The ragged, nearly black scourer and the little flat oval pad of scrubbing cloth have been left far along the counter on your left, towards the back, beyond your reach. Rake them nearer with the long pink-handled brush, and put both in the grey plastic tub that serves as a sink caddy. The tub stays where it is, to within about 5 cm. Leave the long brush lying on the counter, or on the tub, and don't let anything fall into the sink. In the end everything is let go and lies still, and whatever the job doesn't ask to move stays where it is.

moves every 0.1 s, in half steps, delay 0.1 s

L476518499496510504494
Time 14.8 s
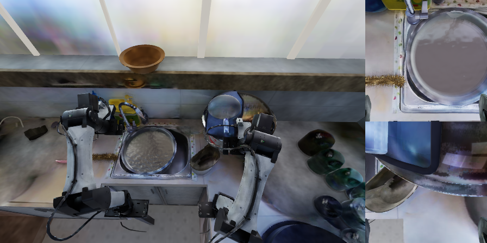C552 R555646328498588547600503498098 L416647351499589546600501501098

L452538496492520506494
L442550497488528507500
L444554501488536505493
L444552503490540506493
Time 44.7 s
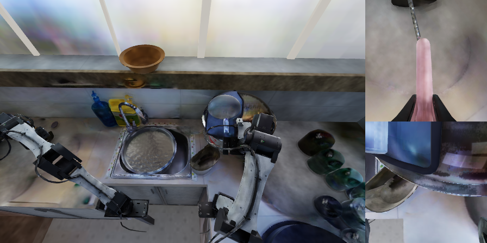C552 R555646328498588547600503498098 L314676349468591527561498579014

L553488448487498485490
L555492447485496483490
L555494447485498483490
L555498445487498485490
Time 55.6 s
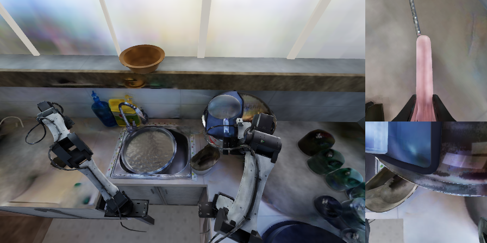C552 R555646328498588547600503498098 L321689379462588530560499580014

L506504496498492498490
L517496483494494494490
L531488473490496492490
L548472464488496489490
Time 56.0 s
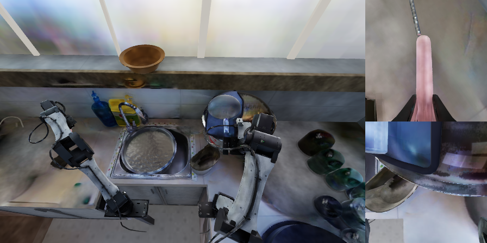C552 R555646328498588547600503498098 L324690381462588528557498582014

L560460457489496485490
L564460457489498485490
L564464457491498486490
L564466459491498486490
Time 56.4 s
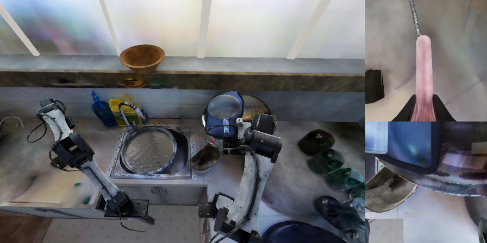C552 R555646328498588547600503498098 L332684374468592522556500583014

L568464459491498484490
L568464459491498484490
L568466461491498484490
L547478474495500488490
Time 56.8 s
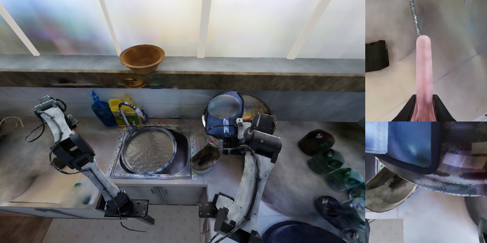C552 R555646328498588547600503498098 L342678367475595516555501583014

L545482478497500488490
L545488476497500488490
L549484472497500488490
L543488480496500490490
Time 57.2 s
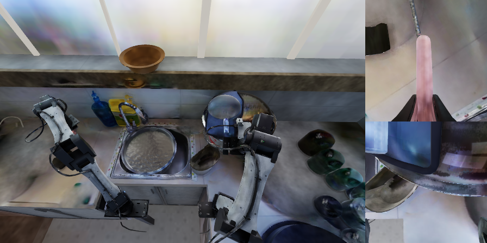C552 R555646328498588547600503498098 L347675364479597514555501583014

L537492484498500492490
L535498486498500492490
L535498484496500492490
L531498487498500492490
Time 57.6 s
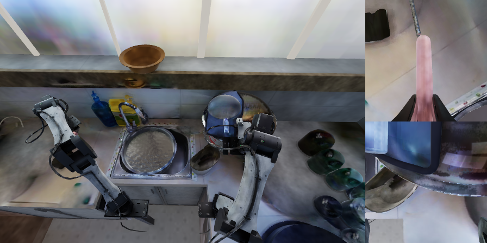C552 R555646328498588547600503498098 L352673361481597512555501583014

L531500487498500492490
L531500485498500492490
L531500485498500492490
L529500489498500492490
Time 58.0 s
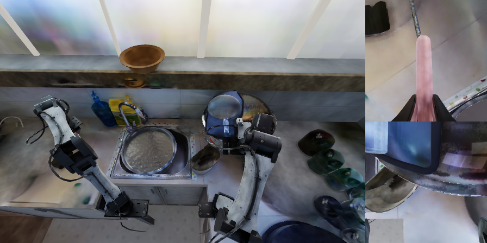C552 R555646328498588547600503498098 L355672359482598511555501583014

L522502493498500494490
L518502497498500494490
L516502497498500494490
L514502497
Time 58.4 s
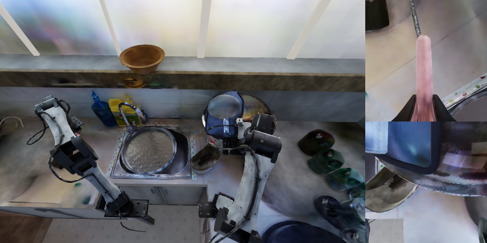C552 R555646328498588547600503498098 L356672358482598511555500584014

L514502497
L514502497
L512502499
L510502498
L508502498
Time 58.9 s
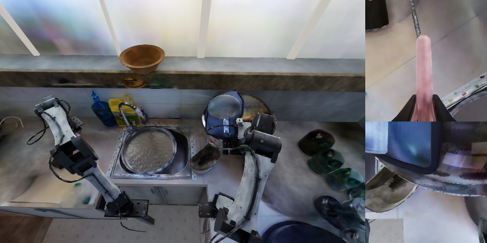C552 R555646328498588547600503498098 L356672358482598511555500584014

L506502498
L504502500
L504502500
hold
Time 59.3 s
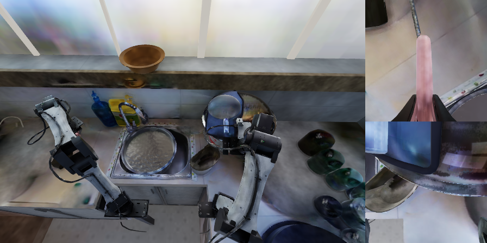C552 R555646328498588547600503498098 L357672358483598511555500584014

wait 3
L482490495500508500490
L462478490500516500490
L450454492506520506490
L436442495511518517490
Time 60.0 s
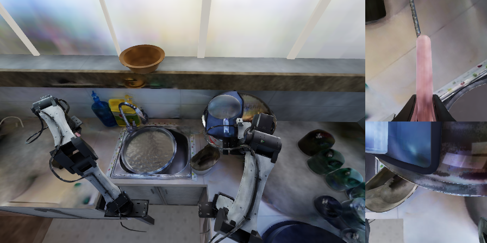C552 R555646328498588547600503498098 L358669357488599511558498581014

L443430487513510525490
L453422478513502529490
L458464458511492531490
L457492440512484535490
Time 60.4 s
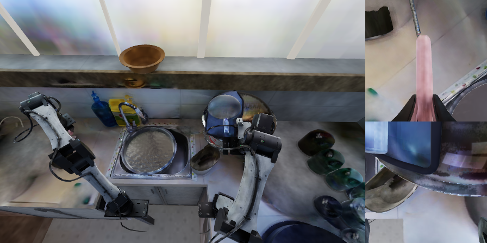C552 R555646328498588547600503498098 L353662356484597518562496578014

L464510420508480534490
L464522412504476532490
L460532414502474532490
L458538414501472530490
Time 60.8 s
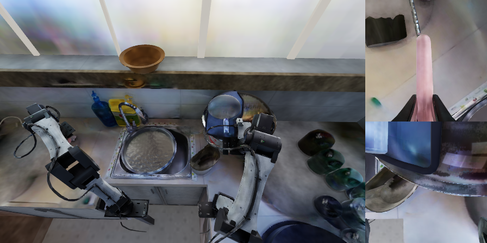C552 R555646328498588547600503498098 L351668347470592525557497582014

L463520432499478524490
L461516432501476526490
L457520430503474530490
L458530416503470530490
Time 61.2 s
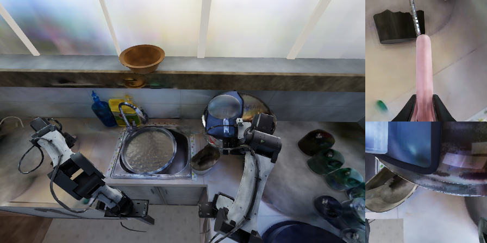C552 R555646328498588547600503498098 L349676339461589525550498586014

L463516430499474524490
L463516432501474524490
L457520430503474530490
L458530416503470530490
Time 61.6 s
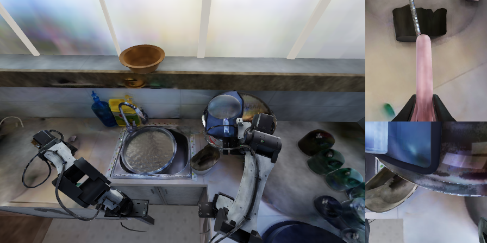C552 R555646328498588547600503498098 L347684330451584524542499591014

L465518430499474524490
L465518430499476522490
L461518428503474528490
L460528416503470530490
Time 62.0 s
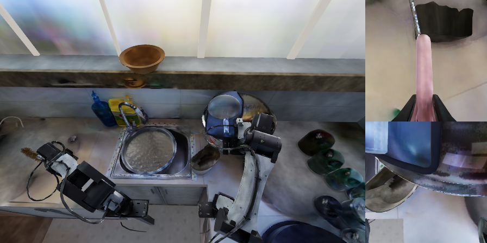C552 R555646328498588547600503498098 L344692322442578522534499594014

L471518433499476522490
L473526439497478520490
L467530440499478524490
L469532440499478522490
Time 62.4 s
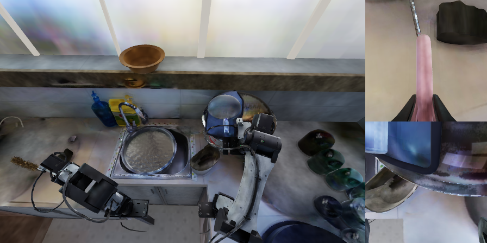C552 R555646328498588547600503498098 L342699314433571520526497596014

L478550449495480514490
L480558461494484510490
L484554465492486508490
L484546467492486506490
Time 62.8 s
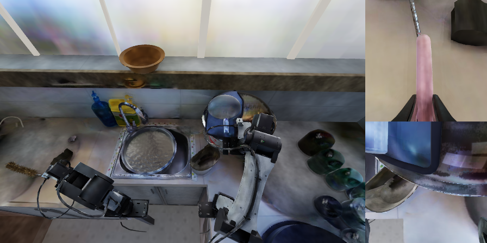C552 R555646328498588547600503498098 L341708311428566519523496597014

L479534469494488508490
L479526471494488508490
L481522471492488508490
L481512475492488508490
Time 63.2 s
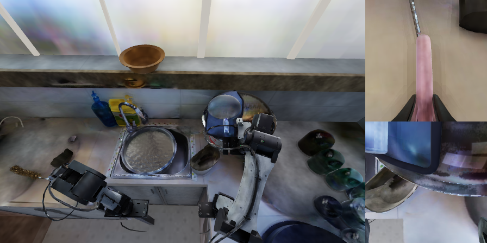C552 R555646328498588547600503498098 L341715310427566519522496598014

L479510475492488508490
L479508475494488508490
L481510475494488508490
L481512475492488508490
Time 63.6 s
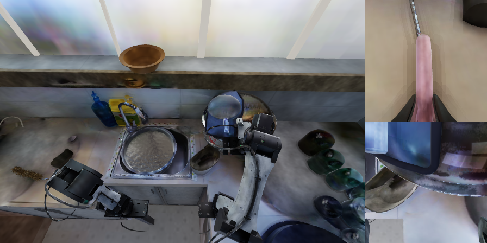C552 R555646328498588547600503498098 L341718310427566519522496598014

L481510475492488508490
L481504475494488508490
L483500475494490506490
L483498475492490506526
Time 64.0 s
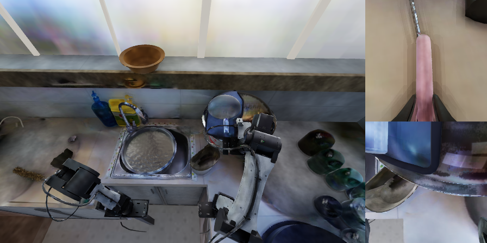C552 R555646328498588547600503498098 L341719310427566518521497598014

L483498475492490506526
L483498475494490506519
L483498475494488506500
L485498479494490506500
